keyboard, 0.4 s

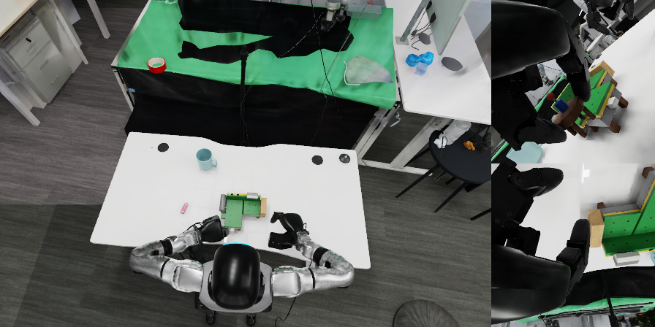R 138 1141 369, -49 87 2, -33 -21 92, 47, tips -11 55 133, -11 113 131, -48 45 63. L -105 1154 372, -1 79 61, -100 -3 3, 40, tips 5 -64 132, 4 -111 132, -40 -46 63. Camera 1255, 1 86 51, 100 -2 0

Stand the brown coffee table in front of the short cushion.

R> z6 L> d44 r6 s6 q2 x40
